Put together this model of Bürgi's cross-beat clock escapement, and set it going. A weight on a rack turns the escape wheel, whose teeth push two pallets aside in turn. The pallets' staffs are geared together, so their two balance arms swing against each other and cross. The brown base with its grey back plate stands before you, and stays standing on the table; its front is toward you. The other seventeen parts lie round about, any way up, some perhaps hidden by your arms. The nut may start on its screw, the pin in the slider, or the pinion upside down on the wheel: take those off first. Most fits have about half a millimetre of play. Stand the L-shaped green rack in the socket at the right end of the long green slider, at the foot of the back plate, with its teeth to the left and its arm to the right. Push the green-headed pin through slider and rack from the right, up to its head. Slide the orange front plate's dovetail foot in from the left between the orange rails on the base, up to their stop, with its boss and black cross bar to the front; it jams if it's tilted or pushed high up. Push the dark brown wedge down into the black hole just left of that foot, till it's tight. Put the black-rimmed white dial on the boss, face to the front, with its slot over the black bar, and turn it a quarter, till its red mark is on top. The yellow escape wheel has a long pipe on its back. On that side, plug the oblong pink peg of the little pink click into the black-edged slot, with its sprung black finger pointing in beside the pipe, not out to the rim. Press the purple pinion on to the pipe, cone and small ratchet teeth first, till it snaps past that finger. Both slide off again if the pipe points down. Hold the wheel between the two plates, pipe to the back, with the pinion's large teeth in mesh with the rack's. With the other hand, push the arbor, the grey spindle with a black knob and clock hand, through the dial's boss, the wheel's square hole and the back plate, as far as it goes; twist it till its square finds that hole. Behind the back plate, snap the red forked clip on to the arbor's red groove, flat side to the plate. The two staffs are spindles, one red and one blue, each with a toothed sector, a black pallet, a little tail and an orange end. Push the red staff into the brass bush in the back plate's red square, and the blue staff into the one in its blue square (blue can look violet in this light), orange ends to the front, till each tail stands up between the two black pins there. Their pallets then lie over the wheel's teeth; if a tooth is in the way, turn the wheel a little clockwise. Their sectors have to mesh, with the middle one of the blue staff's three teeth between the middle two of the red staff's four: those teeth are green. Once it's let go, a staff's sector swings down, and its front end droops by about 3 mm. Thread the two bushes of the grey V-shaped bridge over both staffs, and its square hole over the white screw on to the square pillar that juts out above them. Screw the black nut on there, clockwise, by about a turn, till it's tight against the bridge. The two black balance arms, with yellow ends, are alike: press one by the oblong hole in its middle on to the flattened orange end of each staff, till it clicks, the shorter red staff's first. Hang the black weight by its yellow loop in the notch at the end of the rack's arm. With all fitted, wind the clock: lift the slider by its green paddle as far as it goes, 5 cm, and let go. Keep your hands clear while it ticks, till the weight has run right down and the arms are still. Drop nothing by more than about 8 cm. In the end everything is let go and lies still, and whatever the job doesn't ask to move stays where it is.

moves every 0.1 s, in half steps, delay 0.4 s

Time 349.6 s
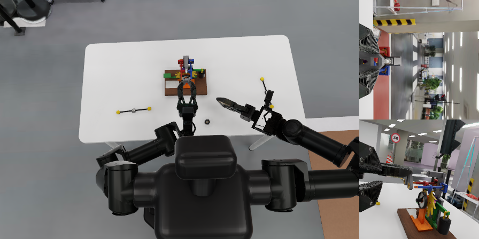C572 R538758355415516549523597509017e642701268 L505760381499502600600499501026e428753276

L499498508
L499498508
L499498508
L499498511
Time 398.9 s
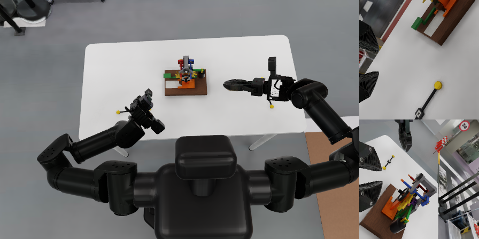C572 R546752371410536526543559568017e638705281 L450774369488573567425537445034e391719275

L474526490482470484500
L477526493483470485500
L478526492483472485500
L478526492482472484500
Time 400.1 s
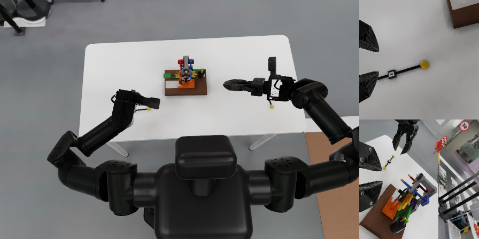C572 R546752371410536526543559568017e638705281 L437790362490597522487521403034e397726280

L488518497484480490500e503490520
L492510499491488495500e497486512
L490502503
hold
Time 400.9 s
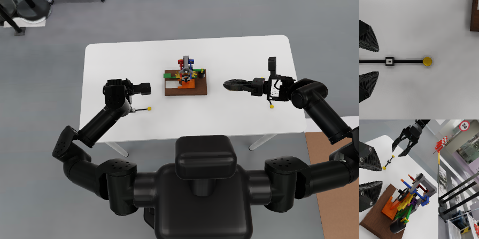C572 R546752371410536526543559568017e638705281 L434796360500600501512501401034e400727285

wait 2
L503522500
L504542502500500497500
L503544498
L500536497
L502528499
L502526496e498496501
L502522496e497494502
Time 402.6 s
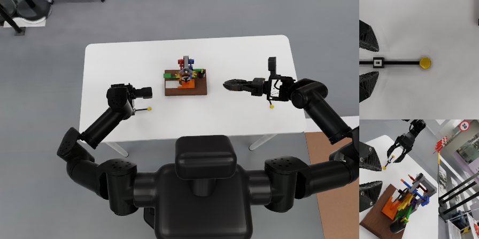C572 R546752371410536526543559568017e638705281 L434809361501600502512501401034e402730285

hold
hold
L500502497499500498466
L499502498499500498466
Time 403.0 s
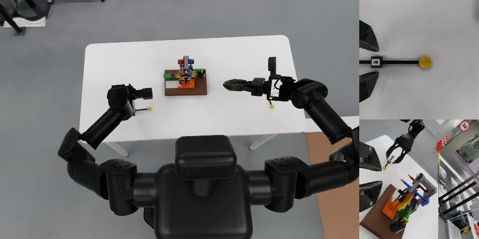C572 R546752371410536526543559568017e638705281 L434810361501600501512501401034e403730285

L498500501500500500476
L498500501500500500481
L498500501500500500481
L498500501500500500481
hold
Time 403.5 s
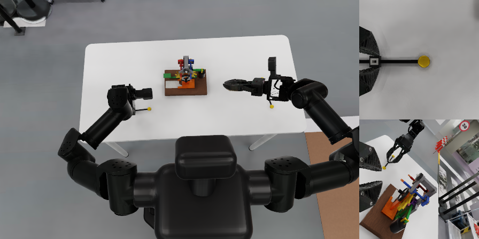C572 R546752371410536526543559568017e638705281 L435811360501600501512501401020e402730285

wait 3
L500480500
L500460500
L511434501509504495490
L520420502517508489490
L528430496523512484490
L535442493526514482490
L539448487526514482490
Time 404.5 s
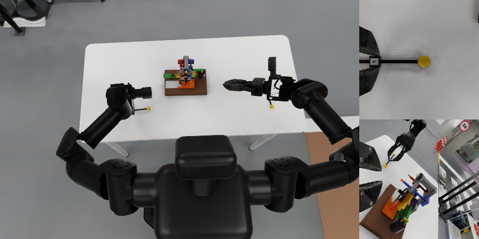C572 R546752371410536526543559568017e638705281 L435804360502600502511502401020e400728283

L538448490530514484490
L538450490532512485490
L541450488532512485490
L543452489533510487490
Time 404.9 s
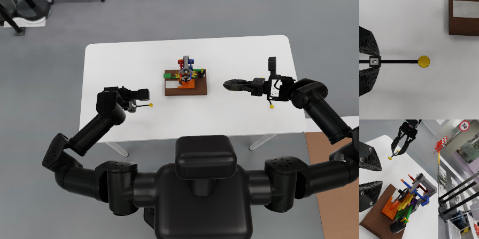C572 R546752371410536526543559568017e638705281 L441791360516597520504520402020e392722273

L544454491531510488490
L548458490530508489490
L545458493533504490490e484450477
L551464490533502490490e491470479
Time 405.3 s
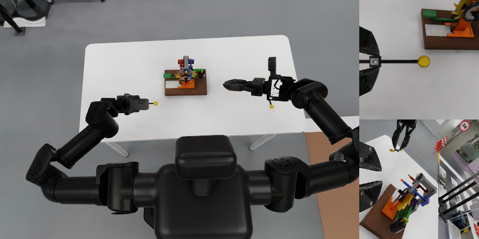C572 R546752371410536526543559568017e638705281 L449780360528586542501544410020e386713263

L551468493531500491490
L553470496531496488490
L554472501531492488490
L549484497523492490490
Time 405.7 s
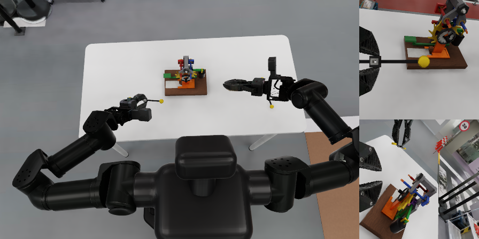C572 R546752371410536526543559568017e638705281 L458771361536570562503565424020e383707256

L542486498515494490490
L541486503517492489490
L545486508521488488490
L550492509522484485490
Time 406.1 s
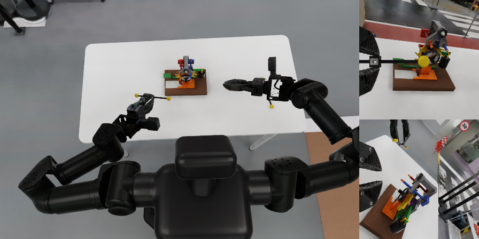C572 R546752371410536526543559568017e638705281 L467765362536552578511580441020e386714252

L553496512522482483490
L554500514520480480490
L551506516517478479490
L549510517514478476490
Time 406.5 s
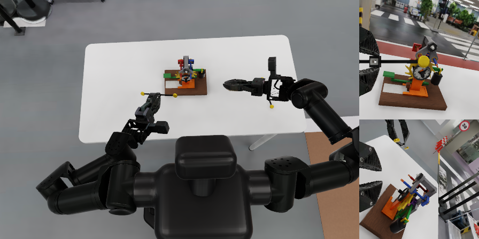C572 R546752371410536526543559568017e638705281 L474762364531536588523587456020e395730250

L548512518513478474490
L543512522513478474490
L541514523512480473490
L539520523509480473490
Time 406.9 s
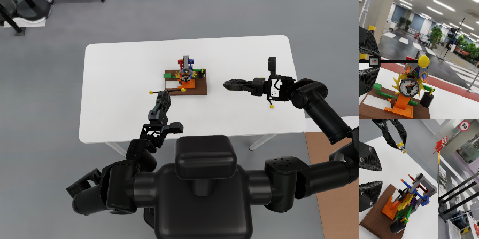C572 R546752371410536526543559568017e638705281 L484762368520519596543587474020e413747248

L534522524508480471490
L533524525506482469490
L529524528505482471490
L517516540504490482490
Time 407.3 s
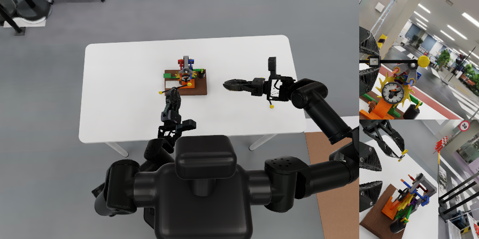C572 R546752371410536526543559568017e638705281 L493765372507507600562578490020e433757246

L507506551502496493490e511506553
L494496535e494502541
L501490512
hold
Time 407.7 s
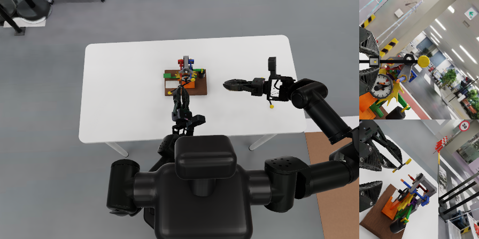C572 R546752371410536526543559568017e638705281 L499770378497503600577564500020e447761248

hold
hold
L499494506506504501490
L497492510510508503490
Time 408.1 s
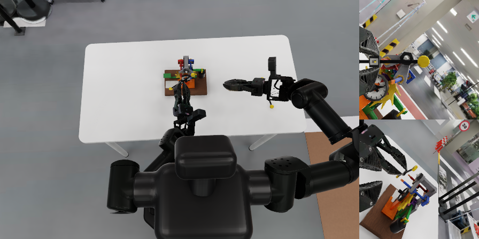C572 R546752371410536526543559568017e638705281 L499770383495502600577564502020e447761253

L495496509505504503490
L495498507e480498520
L499496506e482498522
L503492508
L504494505
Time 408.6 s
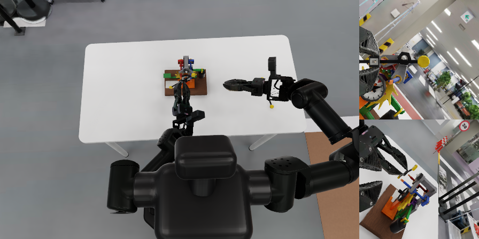C572 R546752371410536526543559568017e638705281 L498769384499499600576565502020e445761254

L501498504
L501498504
L501496504e488498517
L502498506e485496520
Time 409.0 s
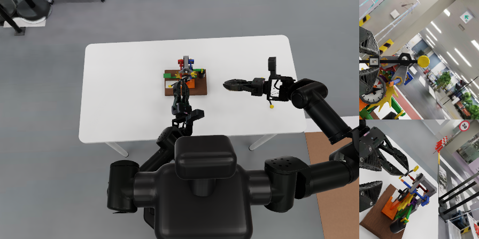C572 R546752371410536526543559568017e638705281 L498769385498498600576565502020e443760257

L501496507
L499498506
hold
hold
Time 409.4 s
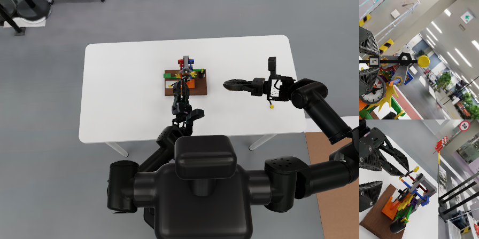C572 R546752371410536526543559568017e638705281 L498769385498499600576565502020e442760258

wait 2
L501498504
L500498510
L500500513
L500500513
L499498508
Le493498511
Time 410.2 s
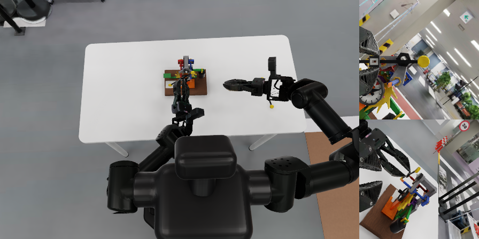C572 R546752371410536526543559568017e638705281 L498769387499498600576565502020e441760260

Le493498511
hold
hold
hold
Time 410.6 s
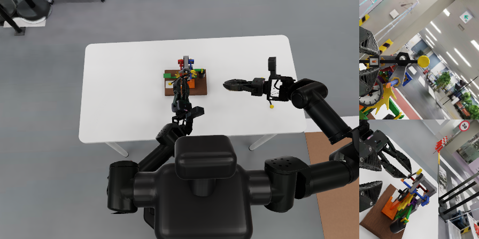C572 R546752371410536526543559568017e638705281 L498769388498498600576565502020e441760261

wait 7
L500498503500500500514
L500498500500500500509
L500498500500500500506
hold
hold
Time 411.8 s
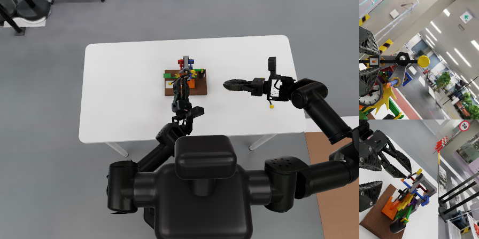C572 R546752371410536526543559568017e638705281 L498769388499498600576565502020e441760262

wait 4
R517518509495506491516 L500502474
R535536518491512482516 L502502450
R550546524489516476512 L502504438499502498500
R559552527488518471500 L497502438498506497500
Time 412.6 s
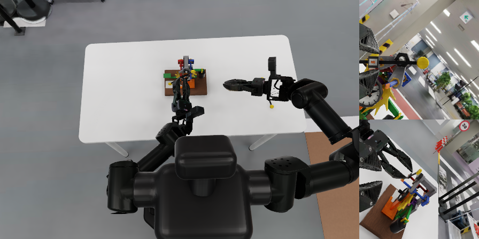C572 R546752371410536526543559568017e638705281 L498768388499498600576565502027e440760261

R565554525488516471500 L491502459493510495500
R567552524488516471500 L487500480489514493500
R573554522489516470500 L478494492488516491500
R573550519489514470500 L477492493488516491500
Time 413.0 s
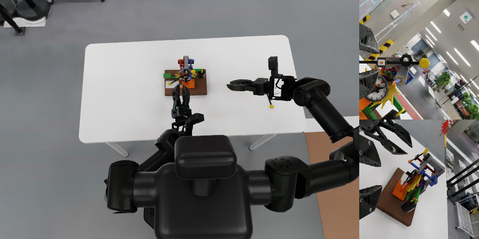C572 R556763376422553532561555557033e637704282 L497769377500499600576565501027e436759256

R578554515488514469500 L475492491488516491500
R578550515489514470500 L475492491490516490500
R583548511489514470500 L475492494490516490500
R584546510489514470500 L476494496489514493500
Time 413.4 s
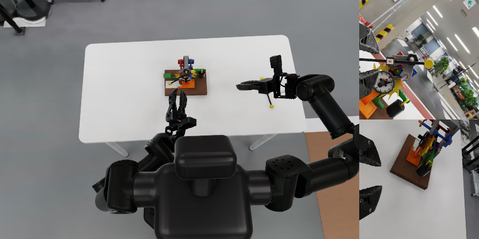C572 R572775379440572534578544545033e636704285 L495770374513508599579560485027e425755251

R586544506488512469500 L476492496489514493500
R588542505488512469500 L477494493488516491500
R588536505491512469500 L472494494488516491500
R590536501490510467500 L475494494488516491500
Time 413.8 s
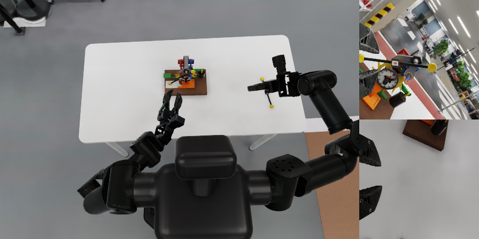C572 R589785382462586533590527533033e634705289 L490769372525516595580552470027e414749249

R577528498491508472500 L475494494489516493500
R560520501493506478500 L475494494489514493500
R531510501497504490500 L473496495489514493500
R506502501 L475498497489514493500
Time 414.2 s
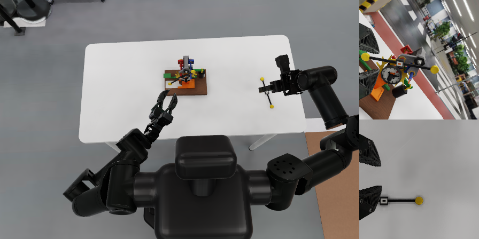C572 R609794382487595528597506524033e631706294 L487769370539523589578543455027e405741248

Re502488503 L472500497489514493500
Re502488503 L471498495488516491500
R508498501 L469500496488516491500
R503500500 L470500498489514493500
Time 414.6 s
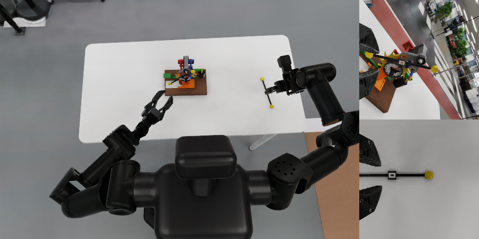C572 R617797382497597525598498521033e630706297 L483768368551528581574533442027e398734248

L472500497488514494500
L475498497488514494500
L473498498489514493500
L472498497489516493500
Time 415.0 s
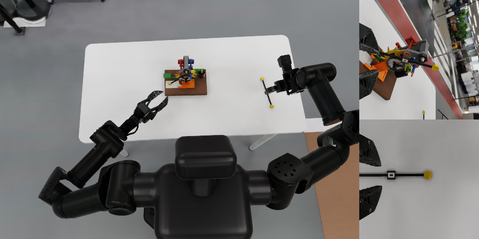C572 R617796382497597525598498521033e630705297 L479768366563531571568523430027e393727248

L469498499488516491500
L469496499488516491500
L469496499488516491500
L470494501488516491500
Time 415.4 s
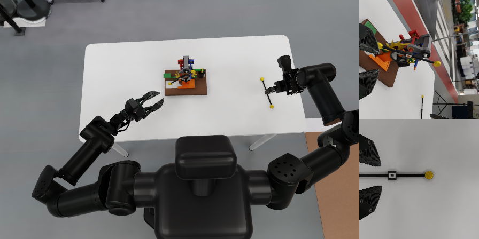C572 R617797382497597525598498521033e630705297 L475768363574534559559512420027e390722250

Re501490504 L481498505495508497500
Re501490504 L491500507
R506498501
hold
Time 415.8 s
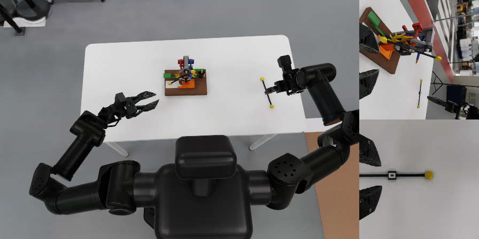C572 R617797382497597525598498521033e630704297 L470767361583533544547499412027e389721253

hold
hold
hold
hold
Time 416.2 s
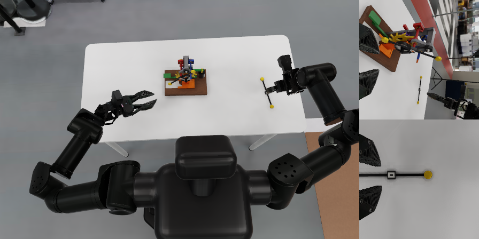C572 R617796382497597525598498521033e630704297 L469767362583533544547499412027e389721254

hold
hold
R497522510497500500500
R495540517
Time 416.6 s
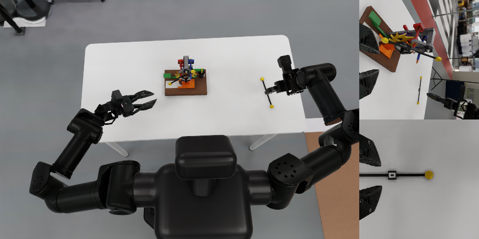C572 R617797382497597525598498521033e630704297 L468767362583533544547499412027e389721254

R488540514
R492534509
R497530505
R495528504497500500500
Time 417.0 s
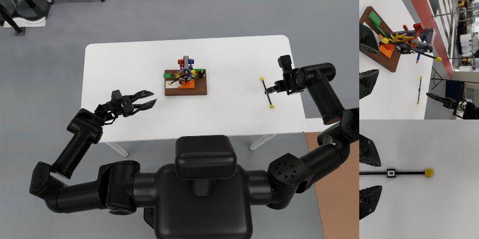C572 R617800383497597524598498520033e629705299 L468767362583533544547499412027e389721254

R495522504
R494518505
R497512505
R497514502
